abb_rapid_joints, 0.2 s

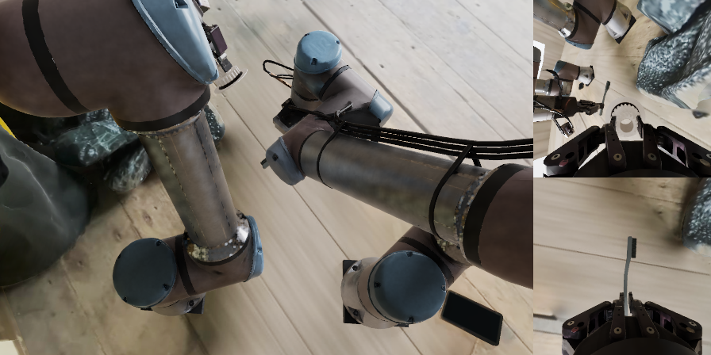R joints -45 -89 -135 -44 91 88, 361 -53 64, 1 1 -100, 68 74 1, 12. L joints -71 -113 -92 -106 69 58, 488 151 147, -46 -54 -71, 32 64 -70, 43. Camera -43 -3 859, 34 4 -94, 6 -100 -2
T_ROB_R: MoveAbsJ [-44.9,-89.3,-135.2,-44.4,90.6,88.1], vmax, fine, tool0;
T_ROB_R: g_MoveTo 11.6;
T_ROB_L: MoveAbsJ [-71.0,-113.3,-91.9,-105.6,69.3,57.9], vmax, fine, tool0;
T_ROB_L: g_MoveTo 42.8;

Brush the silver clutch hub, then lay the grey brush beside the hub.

T_ROB_R: MoveAbsJ [-45.9,-92.9,-135.1,-33.5,91.3,86.6], vmax, fine, tool0;
T_ROB_R: g_MoveTo 0.2;
T_ROB_L: g_MoveTo 3.2;
